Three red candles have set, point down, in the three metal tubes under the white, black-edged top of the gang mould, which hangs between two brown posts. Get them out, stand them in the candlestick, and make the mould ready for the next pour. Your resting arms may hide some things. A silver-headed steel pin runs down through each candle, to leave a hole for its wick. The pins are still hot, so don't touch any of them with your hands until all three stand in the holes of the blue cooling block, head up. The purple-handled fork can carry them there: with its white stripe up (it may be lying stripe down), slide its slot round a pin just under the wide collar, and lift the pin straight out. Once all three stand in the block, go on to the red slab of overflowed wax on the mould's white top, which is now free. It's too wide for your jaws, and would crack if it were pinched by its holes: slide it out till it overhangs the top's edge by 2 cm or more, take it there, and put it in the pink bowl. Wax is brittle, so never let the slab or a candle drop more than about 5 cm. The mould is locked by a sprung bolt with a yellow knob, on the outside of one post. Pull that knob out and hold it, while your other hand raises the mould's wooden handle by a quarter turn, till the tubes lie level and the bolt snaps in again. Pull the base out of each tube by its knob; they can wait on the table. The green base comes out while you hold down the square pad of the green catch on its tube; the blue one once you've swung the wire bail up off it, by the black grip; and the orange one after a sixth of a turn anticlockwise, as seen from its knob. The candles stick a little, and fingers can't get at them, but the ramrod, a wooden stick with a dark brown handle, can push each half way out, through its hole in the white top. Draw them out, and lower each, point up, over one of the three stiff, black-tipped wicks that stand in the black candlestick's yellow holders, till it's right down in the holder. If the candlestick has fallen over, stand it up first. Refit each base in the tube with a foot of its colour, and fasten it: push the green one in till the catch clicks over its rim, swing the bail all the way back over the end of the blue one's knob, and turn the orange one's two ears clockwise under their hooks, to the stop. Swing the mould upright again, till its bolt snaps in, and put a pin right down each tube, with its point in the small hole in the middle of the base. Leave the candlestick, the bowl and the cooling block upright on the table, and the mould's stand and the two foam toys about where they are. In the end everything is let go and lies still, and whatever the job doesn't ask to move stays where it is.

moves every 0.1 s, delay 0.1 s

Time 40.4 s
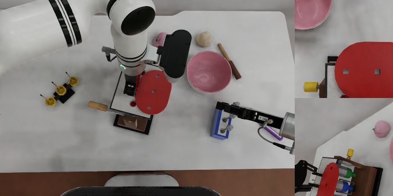C574 R547646284420543541553583516029e596602202 L494649297500600500474500403026e448557273

R434500509487508536500
R450505507490505527500
R465506504494502519500
R483502503497501510500
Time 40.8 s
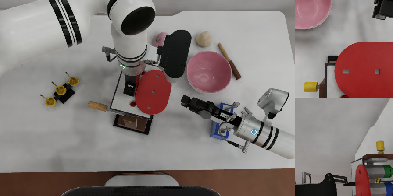C574 R526647287412515544516599498028e583611206 L494649297500600500474500403026e448557273

R492499501498500504500
R498498501
R498499500
R498499500
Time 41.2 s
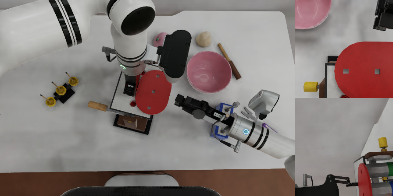C574 R522648288411509545508600496028e580612209 L494649297500600500474500403026e448557273

R499498500
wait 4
R489501505 L497489500
R479501510500501500500 L494478501
R474501511 L490468499501509493500
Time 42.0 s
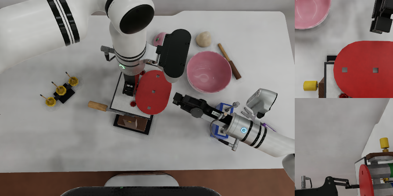C574 R520648289411509546507600496028e579612209 L493646297500600500474500403026e445556273

R477502511 L486464496501518486500
R487502506500500500472 L474471495504525481504
R495501502500500500472e506498500 L467479495507529477500
R500502500500500499485e510497499 L462493494507526478505
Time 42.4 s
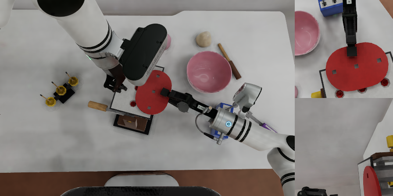C574 R512648293411508546507600496010e575614211 L489634295522598501445513417028e424553270

R502503499 L461502496507522480500
R502502500 L463509495507519481500
R502502500 L465512497507516482500
R506495498 L467516496509515483500
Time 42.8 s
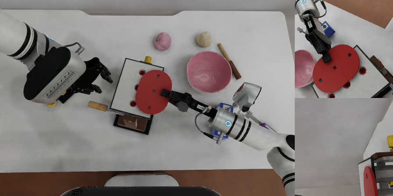C574 R512648293411508546507600496004e578613210 L475634293550587499426541447031e399562256

R511489496 L470518495511514483500
R528482502499502495496e528488486 L475522492511514482505
R542479508497503491496e538482487 L479525491511513482505
R556483516496505485497 L485528490511512483505
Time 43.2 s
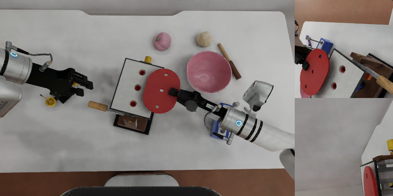C574 R520643293413513547511599493004e584610207 L464641292569572499429567477033e393575243

R561488521495505482497 L489529489510512484500
R557502526494506478497 L494525491508509486500
R549515529493507475497 L498520493506506489500
R544530525492506474497 L502510497503503494500
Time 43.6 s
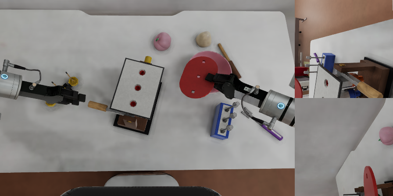C574 R543642302425540552535592480004e600600207 L458652288582557497443582501037e398585242

R545539523492505475497 L503502500
R544543517493504479497 L502498501
R542542513495504483497
R530532507496503490497
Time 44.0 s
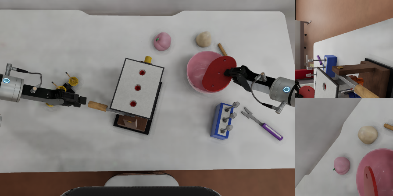C574 R562658311446567551560573467004e607593215 L459654287584555496445584503037e402586245

R520521504497502494497
R508509502
R500502501
R497499501
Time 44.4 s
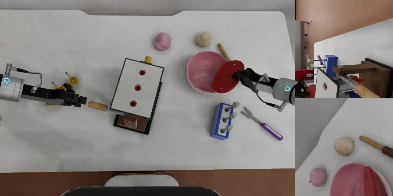C574 R570666312454573550565567463004e606593218 L459654287584555496445584503037e402586245

R498499500
R498500500
R498500500
hold
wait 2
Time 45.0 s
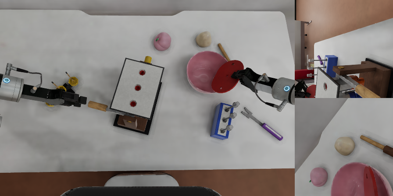C574 R569666312454573550565567463004e606593219 L459654287584555496446584503037e402586245

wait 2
R496506503
R492513505
R487519506
R486520507
R486519508
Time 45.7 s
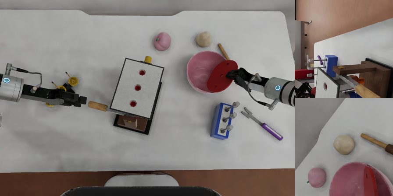C574 R566671314454573550565567463004e603596221 L459654287584555496446584503037e402586245

R487517507
R488514506
R490512505
R494507503500499500514
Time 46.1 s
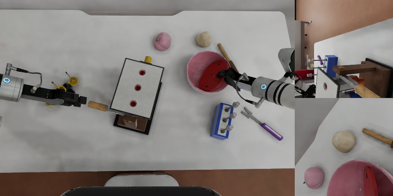C574 R562677317454573550565567463004e599599225 L459654287584555496446584503037e402586245

R498503500500500500513
R499500500500500500510
hold
R505493493
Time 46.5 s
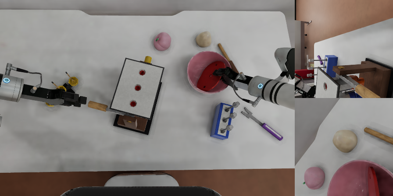C574 R560678318453573551565567464016e599599225 L459654287584555496446584503037e402586245

R511485487
R515478485499502501500
R514475485497504503500
R500469492491513511500
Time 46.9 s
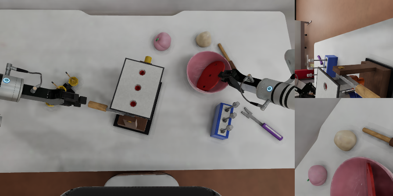C574 R563672313453572550563568461016e602597221 L459654287584555496446584503037e402586245

R487465500485521519500
R476467505481524523500
R473472507477527526500
R469477508475528527507
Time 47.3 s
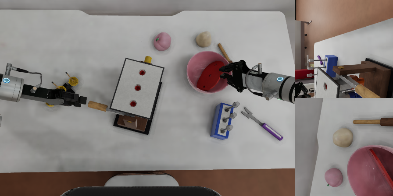C574 R557659313448570548523566429016e606593221 L459654287584555496446584503037e402586245

R468482508474529528507
R466487508474529529507
R465490508473529530500
R465494509471528529500
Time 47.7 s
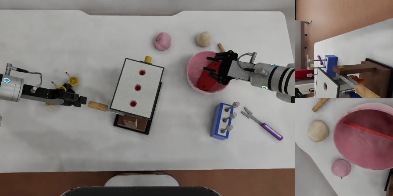C574 R544653316440565547464530412024e604594226 L459654287584555496446584503037e402586245

R466496509469527528500
R465499508468526528505
R465503507467525528505
R465509507466525528506
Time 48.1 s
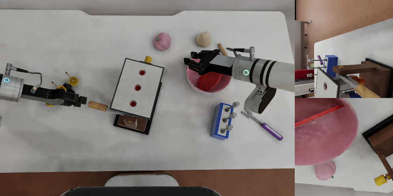C574 R531652320432559544430468436027e597598232 L459654287584555496446584503037e402586245

R466513507466525528500
R467518507467524526500
R468522507468522525500
R475519506476516519500
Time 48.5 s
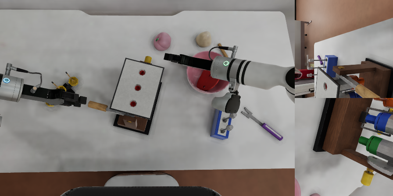C574 R519657322427553542436426482032e589602236 L459654287584555496446584503037e402586245

R482515504484510513500
R492507503492505506500
R496502500497501502500
hold
